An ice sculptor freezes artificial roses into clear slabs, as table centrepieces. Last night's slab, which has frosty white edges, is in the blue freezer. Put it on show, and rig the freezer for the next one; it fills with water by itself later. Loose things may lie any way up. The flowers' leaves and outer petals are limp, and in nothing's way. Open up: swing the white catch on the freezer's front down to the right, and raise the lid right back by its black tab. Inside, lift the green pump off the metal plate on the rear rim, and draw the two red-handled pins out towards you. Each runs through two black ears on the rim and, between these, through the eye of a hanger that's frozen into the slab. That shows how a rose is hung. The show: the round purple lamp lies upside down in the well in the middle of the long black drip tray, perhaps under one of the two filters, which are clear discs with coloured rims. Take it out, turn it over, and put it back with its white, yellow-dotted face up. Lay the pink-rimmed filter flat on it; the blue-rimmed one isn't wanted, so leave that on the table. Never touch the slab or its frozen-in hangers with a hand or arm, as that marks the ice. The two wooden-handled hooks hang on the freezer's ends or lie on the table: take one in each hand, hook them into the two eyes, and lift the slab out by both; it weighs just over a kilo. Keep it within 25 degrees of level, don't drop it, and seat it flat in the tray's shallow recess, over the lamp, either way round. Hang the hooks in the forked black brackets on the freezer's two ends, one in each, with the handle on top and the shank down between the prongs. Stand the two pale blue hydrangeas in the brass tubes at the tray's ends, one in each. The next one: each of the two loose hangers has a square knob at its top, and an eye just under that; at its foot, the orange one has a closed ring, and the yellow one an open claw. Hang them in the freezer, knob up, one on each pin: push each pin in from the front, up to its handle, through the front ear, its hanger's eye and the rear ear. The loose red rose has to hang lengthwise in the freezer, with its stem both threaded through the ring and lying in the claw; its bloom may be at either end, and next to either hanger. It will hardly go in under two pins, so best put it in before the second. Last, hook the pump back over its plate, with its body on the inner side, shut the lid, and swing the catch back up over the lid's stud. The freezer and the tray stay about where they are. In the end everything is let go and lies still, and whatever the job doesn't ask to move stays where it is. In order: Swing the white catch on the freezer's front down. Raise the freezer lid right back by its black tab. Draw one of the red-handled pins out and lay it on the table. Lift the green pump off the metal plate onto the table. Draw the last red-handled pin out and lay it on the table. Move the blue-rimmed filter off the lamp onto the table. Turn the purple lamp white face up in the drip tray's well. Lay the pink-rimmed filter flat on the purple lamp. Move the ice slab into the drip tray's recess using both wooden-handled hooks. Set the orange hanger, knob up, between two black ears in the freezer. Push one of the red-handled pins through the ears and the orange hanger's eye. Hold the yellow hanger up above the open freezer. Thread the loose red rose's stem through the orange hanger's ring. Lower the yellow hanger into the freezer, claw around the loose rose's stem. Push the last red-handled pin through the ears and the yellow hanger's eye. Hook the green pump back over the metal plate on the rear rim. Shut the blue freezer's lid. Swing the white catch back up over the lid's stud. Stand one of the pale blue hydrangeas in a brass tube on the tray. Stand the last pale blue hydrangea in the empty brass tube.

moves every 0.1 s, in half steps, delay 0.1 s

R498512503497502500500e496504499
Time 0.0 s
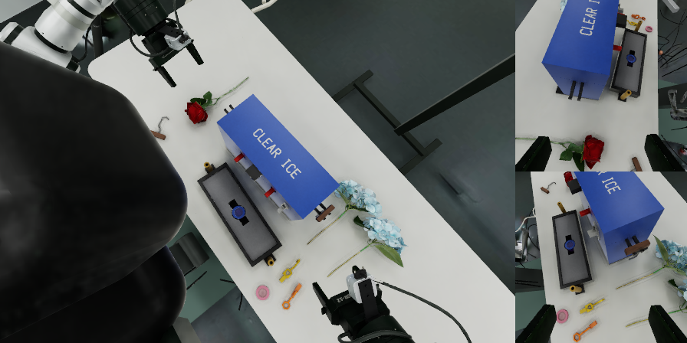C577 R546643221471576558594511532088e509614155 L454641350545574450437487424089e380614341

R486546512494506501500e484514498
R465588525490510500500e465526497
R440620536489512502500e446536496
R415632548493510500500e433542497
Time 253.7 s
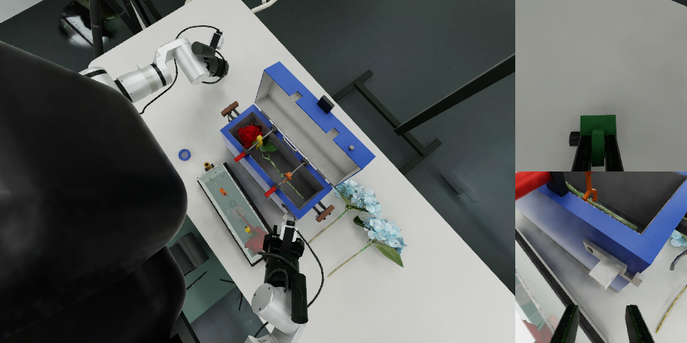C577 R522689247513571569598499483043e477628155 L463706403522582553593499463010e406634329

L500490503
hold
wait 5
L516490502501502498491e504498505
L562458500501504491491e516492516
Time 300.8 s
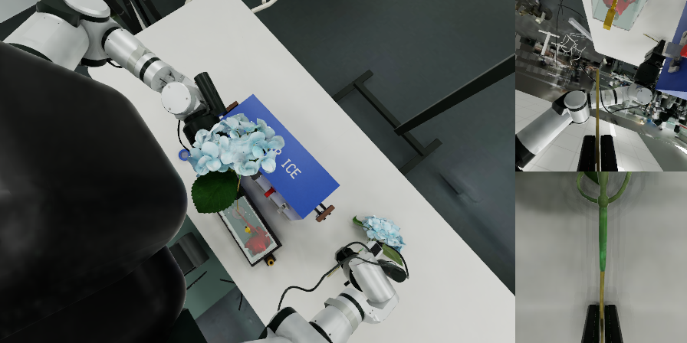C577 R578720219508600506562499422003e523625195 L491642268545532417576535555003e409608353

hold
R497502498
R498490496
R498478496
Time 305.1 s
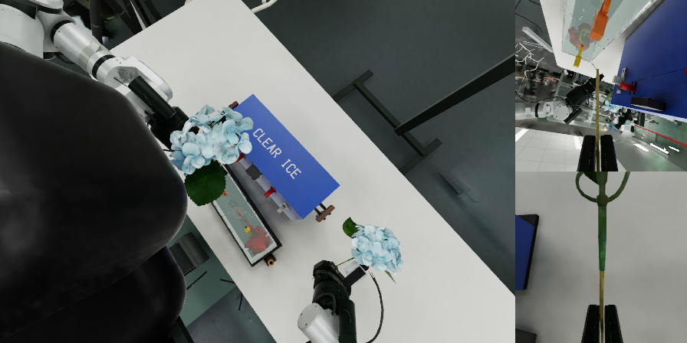C577 R558695219534582546567513427002e492621152 L478651283565551444551526582003e386601352

R481490496509500494498 L490508510503492502498
R480490498509500494498 L490508510503492502498
R478486499513498492498 L488508514504490501498
R474484499513498492498 L484510516505490503498
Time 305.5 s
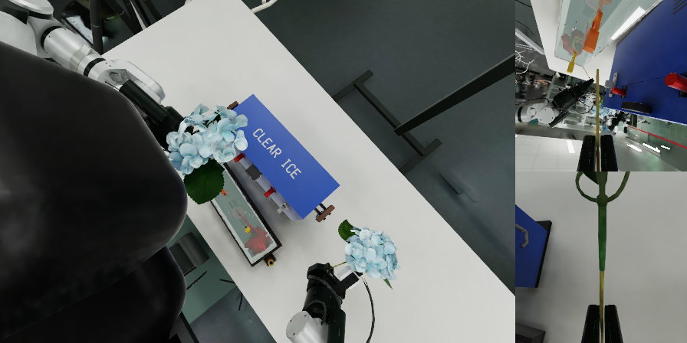C577 R555693219537577552568515429002e487619149 L476653285567553449546524585003e382602349

R481490496508500496498 L489506509503492502498
R481490499509500494498 L490506510504492501498
R480484501513500492498 L488510514505490503498
R472484498513498492498 L487514515505490503498
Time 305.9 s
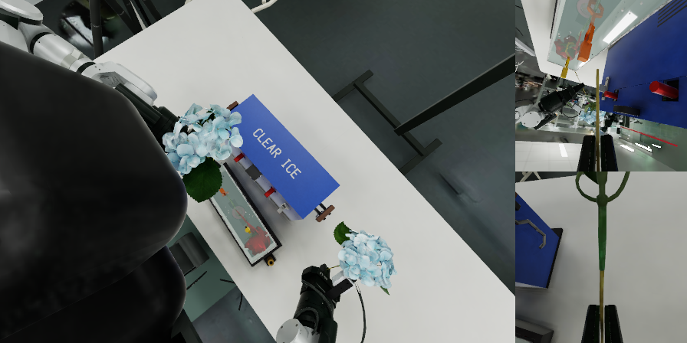C577 R551689219542569559570518430002e483616146 L473655288569557456539521589003e376602345

R481490496508498496498 L490508510504494501498
R478492497508498496498 L490510510503494502498
R477486501511498491498 L489512512503490502498
R471488496513496492498 L487516515505490503498
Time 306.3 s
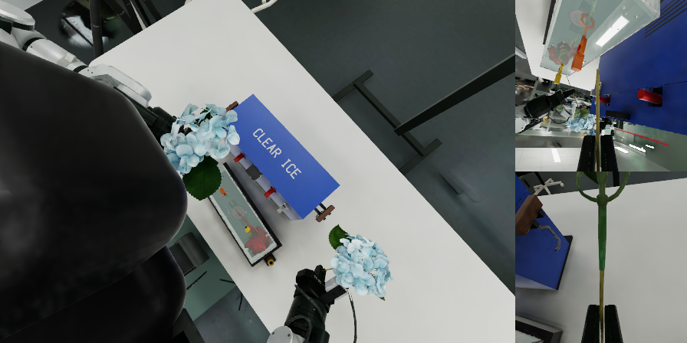C577 R548687219544563564571519432002e483611143 L472657290571559461536519592003e372603343

R478492497508496496498e560444484 L490510510503494502498
R479496492505492493498e568448497 L492510511504494501498
R477488501516492492498 L489514512504490501498
R471490499514488490498 L486518512503490502498
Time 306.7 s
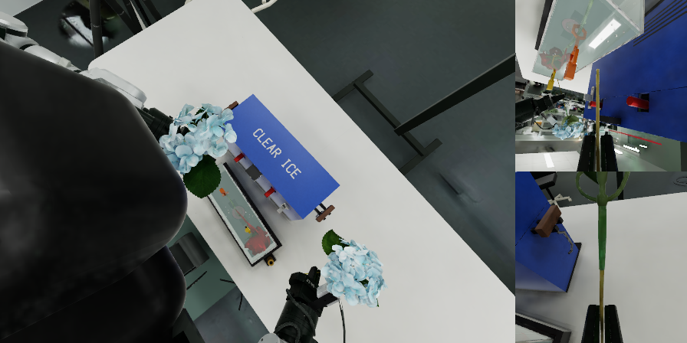C577 R543684218546554570573522435002e493601140 L470659293572561466531516594003e368603339

R482492502509492494498 L491512509503494502498
R480494501511492495498 L492514511503494502498
R477488501517488490498 L490516515503492502498
R471490499517486490498 L486520517505490503498
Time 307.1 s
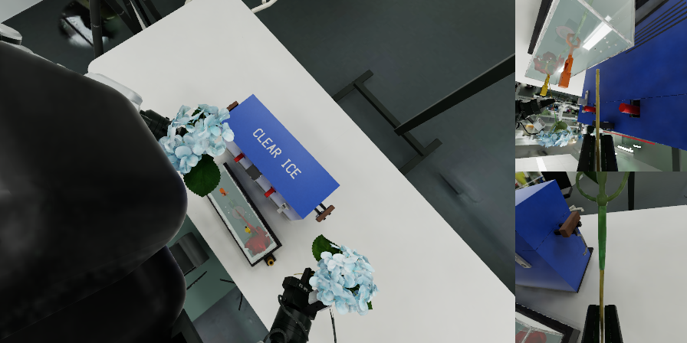C577 R538682218543543579579523444002e499598141 L467662295573562472525513596003e364605334

R483496500512492494498 L492514511503492502498
R483494500512492494498 L490516510503492502498
R476490503516490492498 L490518515506492502498
R472490502519488491498 L486522517505492503498
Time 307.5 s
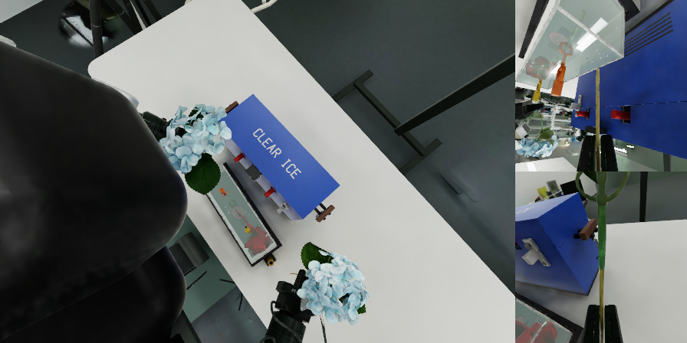C577 R534680218540532586584524452002e499600142 L466665297574564478520511597003e361605330

R480494503513492495498 L489514512503494502498
R483496503512492494498 L490514510503494502498
R480492503515490493498 L491514513505492503498
R477492501515490493498 L488516514505492503498
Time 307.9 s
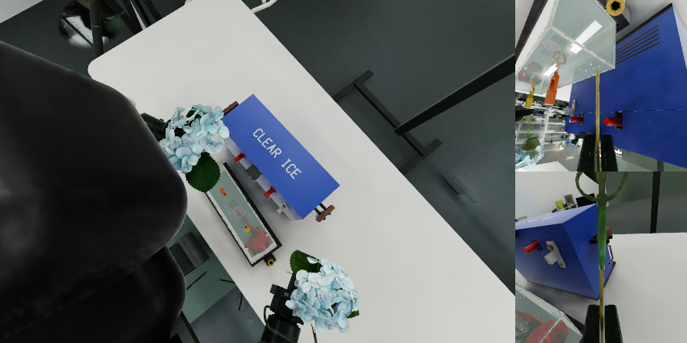C577 R529678218535522591589524460002e499603143 L464668300573566483515508598003e359606326

R480492503513492492498 L489514512504494501498
R486496502508494496498 L491512509
R488496504510494497498 L494512508503496502498
R486494502511494495498 L494512508503494502498
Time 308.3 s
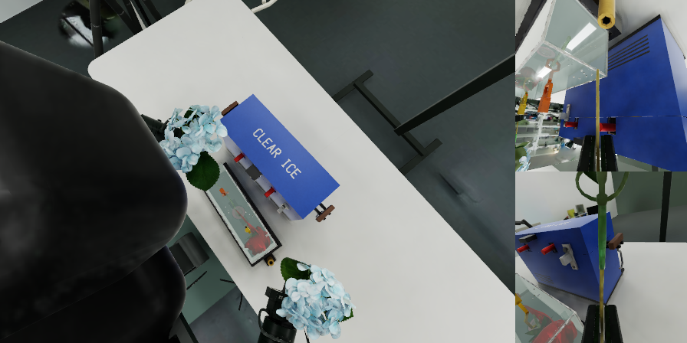C577 R527677218532514594591523466002e498606144 L462669301574566486513506599003e357606323

R486496502511494495498 L491512509503494502498
R486496502508494496498 L491512509
R488496504507496497498 L494510508502496501498
R489496502507496497498 L494508508502496501498
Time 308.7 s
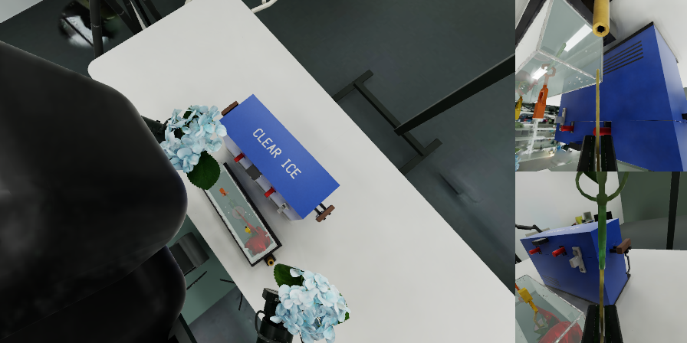C577 R524676218528507596593522471002e497609145 L461671302574567490509505599003e356607320

R490496503507496497498 L493508507503496502498
R492496504507496497498 L494508505
R493498503507496497498 L494508505
R493498503 L495508507502496501498
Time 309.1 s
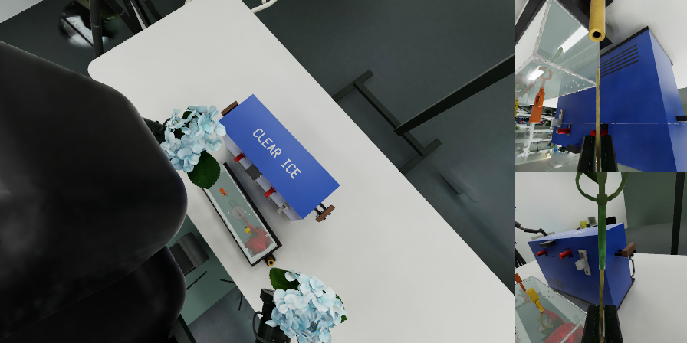C577 R522675218526503597594521474002e497611146 L461672303573567492508504600003e355607318

R493498503503498500498 L495508507
R493498503504498498498 L495508504
R494498501 L494508505502498501498
R495498504503498500498 L494506505
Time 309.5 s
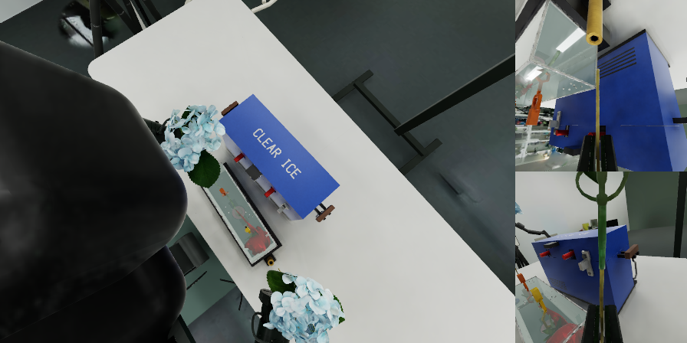C577 R521675218525501597595520476002e496612147 L460673304573568494506503600003e355608317

R495498504503496500498e487508501 L497506505502498501498
R496498502504498498498e487510501 L497506505503498502498
R497500498 L495508504
R494500501503498500498 L495506504502496501498
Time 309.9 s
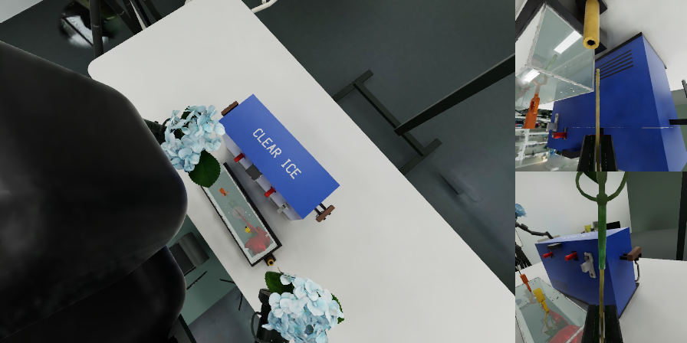C577 R521675218524499597595520477002e495613147 L459674305573568495505502600003e354608316

R494498501 L497506505
R495498504503498500498 L495506507
R493498503504498498498 L495506507
R496498502 L495506504
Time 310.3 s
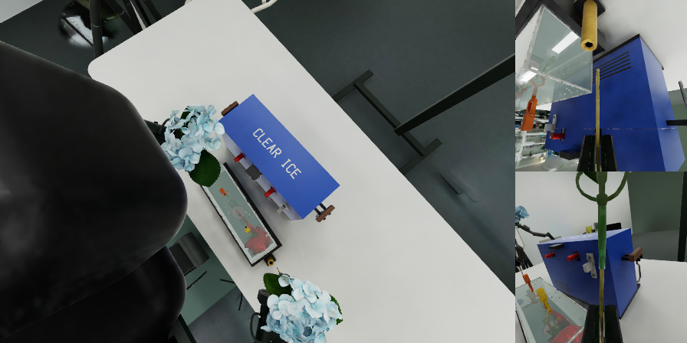C577 R520675218522497597596519479002e495613147 L459674305573568497504501600003e354608315

L496506502
Re490506500 L496504502
Re490506500 L497504500
L497504500
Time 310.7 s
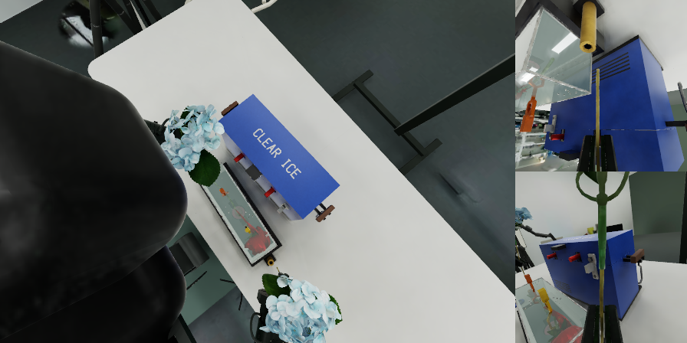C577 R520674218522496597596519479002e494614147 L459674305573568497504501600003e354608315

L497504500
hold
hold
hold
hold
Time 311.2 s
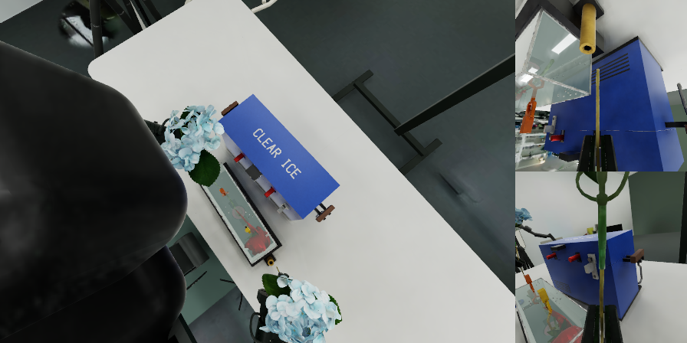C577 R520674218522496597596519479002e493615147 L459675305573569497503501600003e354608314

hold
R493506503502500501498 L501504496
R489510505 L500510490500498500498
R488512506502500504498 L500512490
R491510506 L500512490
R491512506 L501512491
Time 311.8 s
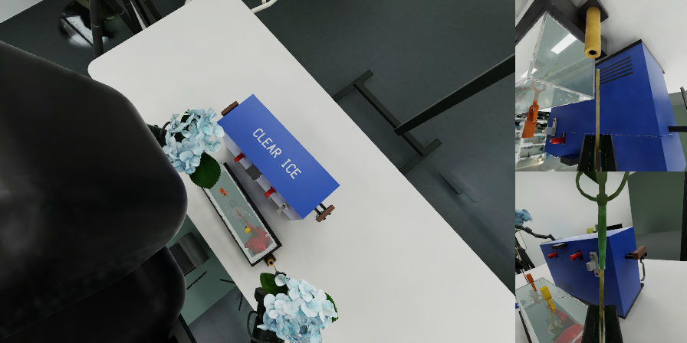C577 R518677219522496597595521479002e492616148 L458677304573569497502501600003e354610311

R491512506 L501512491
R494512505 L502512494
R498512506 L502512497
R498514506498500499498e487514508 L503512500
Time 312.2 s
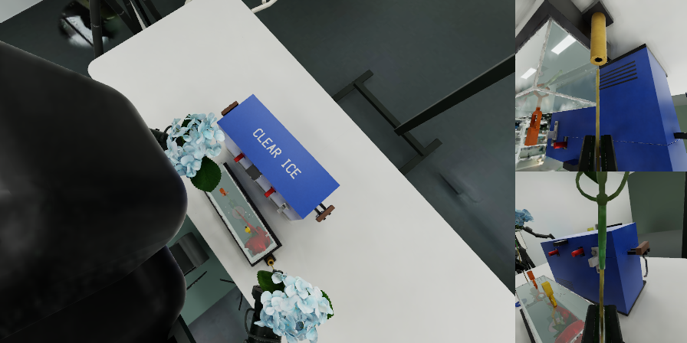C577 R516679219522496597595521479002e491619150 L458680302573569497502501600003e354611310

R498514506e487512505 L502512501
R500514503497502498498 L503514502
R498514503 L503514502
R498516506495498494498 L502516501
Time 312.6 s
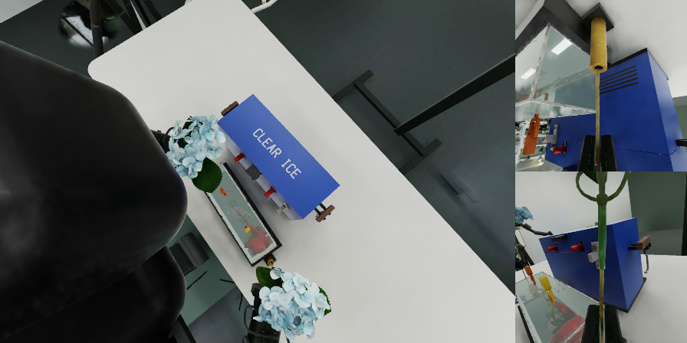C577 R516682220523498597595520478002e489621151 L459683302573569497502501600003e355613309

R496518509491498491498 L503518500
R496520512487500491498 L503520500
R495520511485500490498 L503522500
R494520508487498491498 L502524501
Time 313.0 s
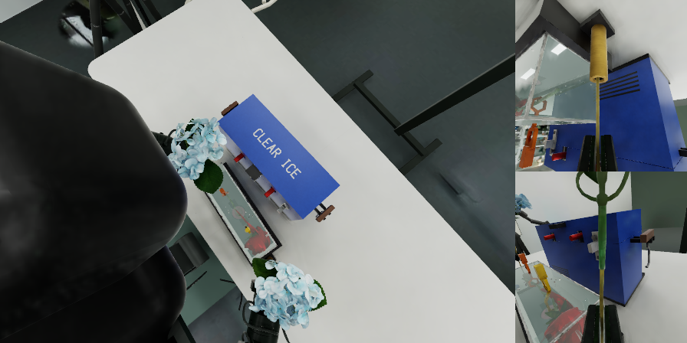C577 R515686222522503597597513478002e489621151 L459686302573569497502501600003e356615308

R495522507487498491498 L502524501
R497524505492500494498 L502524501
R498526503 L502526501
R500528503 L500526500
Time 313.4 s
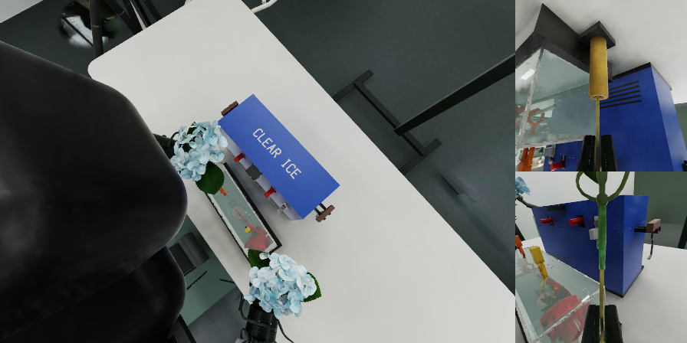C577 R514691223522510597597507477002e488622152 L459691302573569497502501600003e357617308

R502528504 L500526500
R499528504 L500528500
R499528504 L499528502
R499516504501500498520 L500516500499498502520
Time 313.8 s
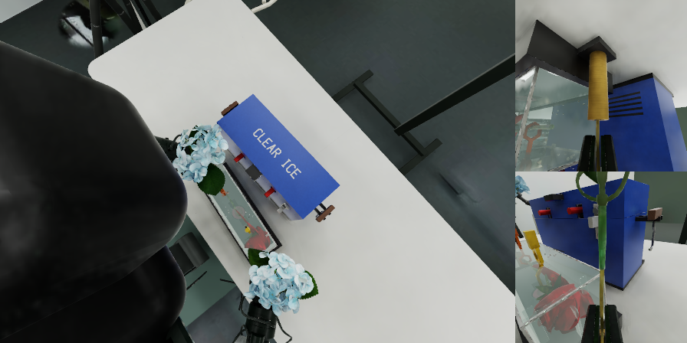C577 R514697223522510597597507477002e488627157 L459697302573568497502501600003e359619307

R501504506501498498520 L500506500499500502520
R500500503500498500515 L500500500500500500515
hold
hold
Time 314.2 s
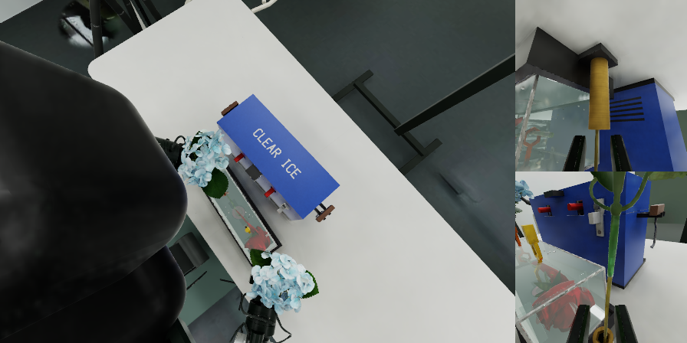C577 R513698224522509597597507478021e488629159 L459698302572569497502502600022e359620307

hold
hold
R500494490 L493490503
R498490482 L487480501
R497494480 L489482502
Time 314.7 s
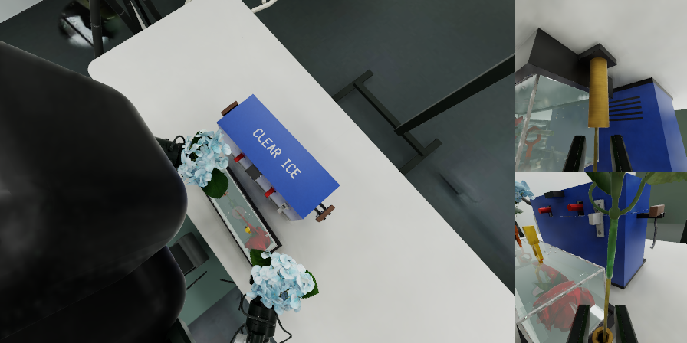C577 R513697222521509597597507478021e488628158 L457696302573569498502501600022e358618307

R497494480 L489482502
R496492478 L484478501
R497492480 L488480499
R497492480 L488480499
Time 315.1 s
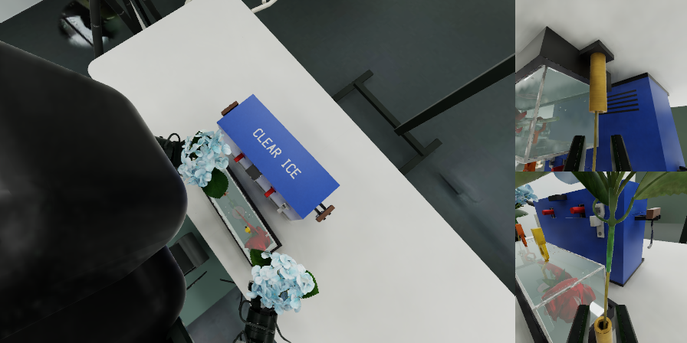C577 R513696219521510597597507478021e487627156 L455693302572569498502501600022e356615307

R496490478e486492488 L486476500
R497492480e487494491 L487482501
R496492482501502498508 L487482501500500500509
R494490481501502498508 L487476501500500500509
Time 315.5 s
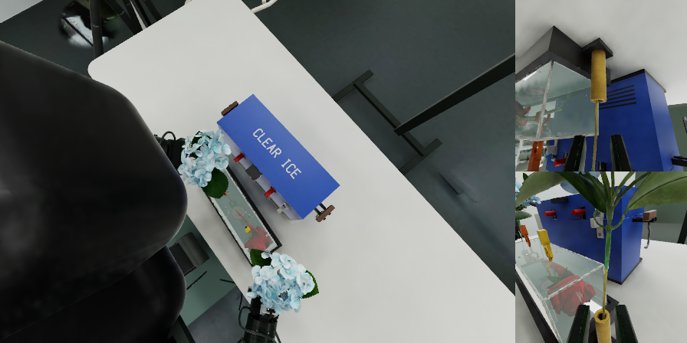C577 R512694215521509597597507478025e486625154 L452689303572569498502501600025e353611306

R496494482500500500505 L488480499500500500506
R497492480 L490482500
R497490480 L487480501
R496492482 L489478502
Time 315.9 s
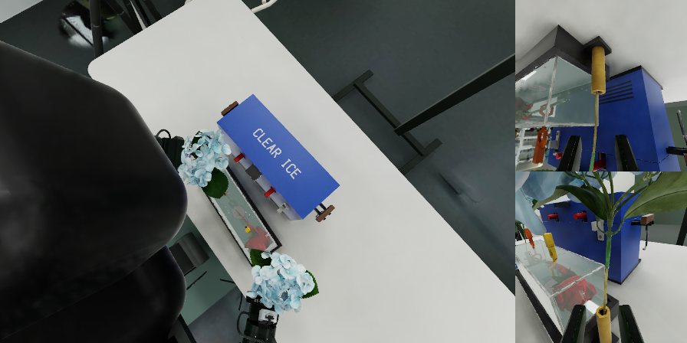C577 R511692212521509597597507478029e485624153 L450685303572569498502501600030e351607306

R497492483 L490480500
R497492483 L491482499
R497492483 L491484499
R498492486 L493486500
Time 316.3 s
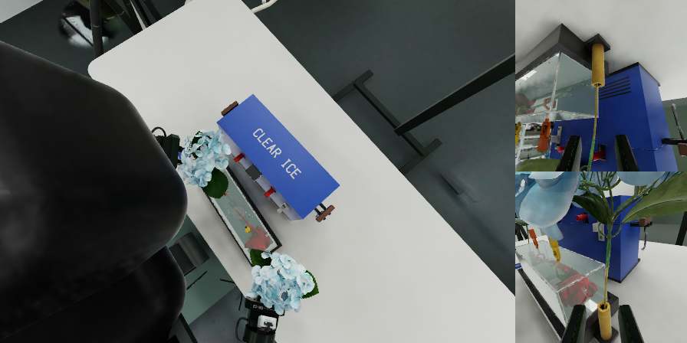C577 R510691209521509597597507478029e485622151 L447682303572569498502501600030e349603306

R498492489 L493486500
R498494489 L493486500
R498494489 L494488501
R498496489 L496488499
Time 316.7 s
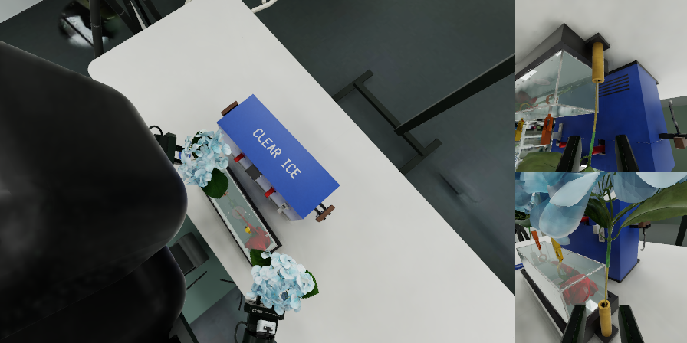C577 R510690207521509597597507478029e485621150 L446680303572569498502501600030e348600306

R500496490 L496488499
R499496492 L496490499
R500496493e486496495 L497492500
R500496493e486498495 L498494499
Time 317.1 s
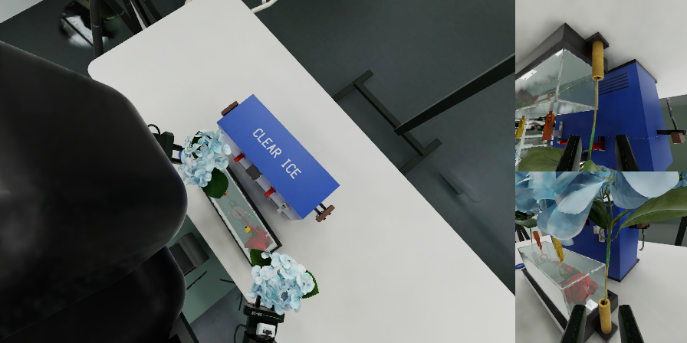C577 R510689206520509597597507479029e484620149 L445678303572569498502501600030e347598306

R499498494 L498492499
R496498495 L498492499
R496498495 L498494499
R498496496 L498494499
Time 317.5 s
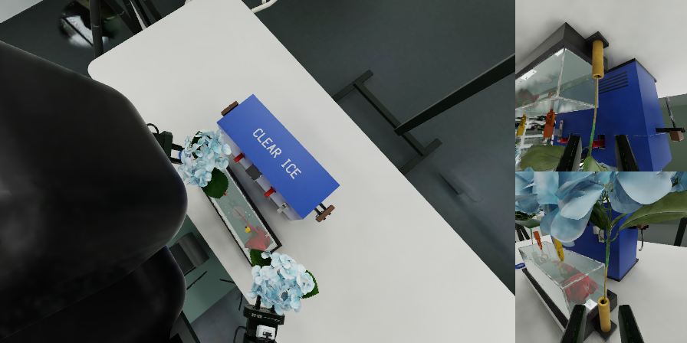C577 R510689205521509597597507478029e483620149 L444677303572569498502501600030e347597306

R499496494 L498494499
R499498494 L498492499
R499498494 L498492499
R500498493 L498494499
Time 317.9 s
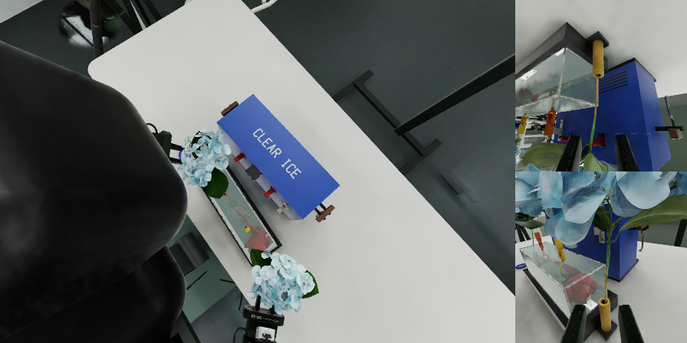C577 R509688204521509597597507478029e483620149 L444676303572569498502501600030e346596306

R500496493 L498494499
R500498493 L498494499
R499498494 L500494500
R499498494 L499494502
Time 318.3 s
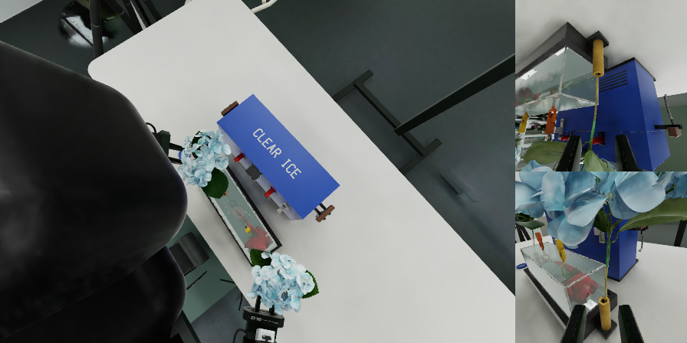C577 R509688204521509597597507478029e483619148 L443675303572569498502501600030e346595306

R499498494 L500494500
hold
hold
hold
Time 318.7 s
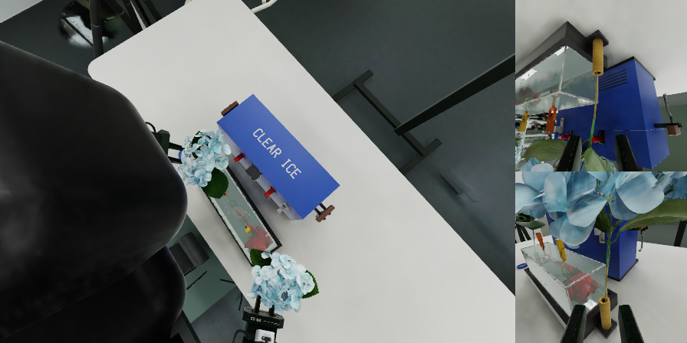C577 R509688203521509597597507478029e483619148 L443675303572569498502501600030e346594306

hold
hold
hold
hold
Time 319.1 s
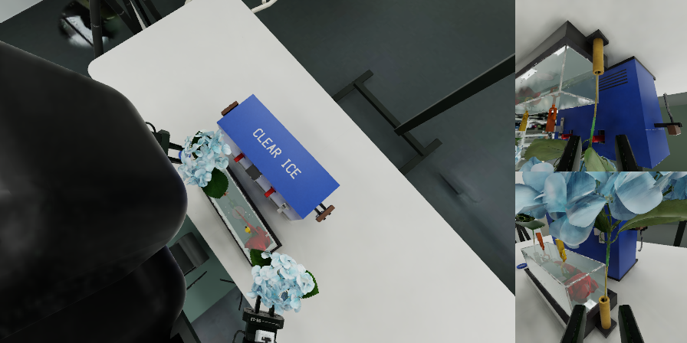C577 R509688203521509597597507478029e483619148 L443675303572569498502501600030e346594306

hold
hold
hold
hold
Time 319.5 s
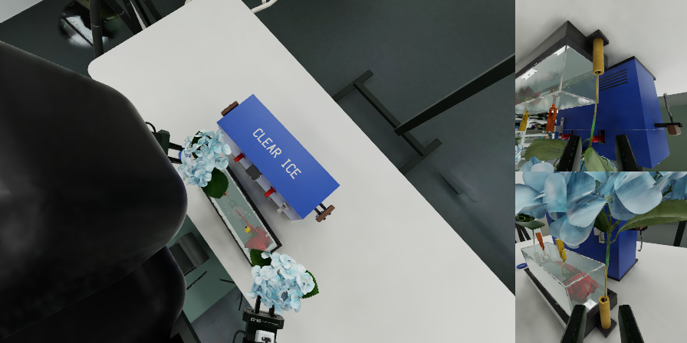C577 R509688203521509597597507478029e483619148 L443675303572569498502501600030e346594306

hold
hold
hold
hold
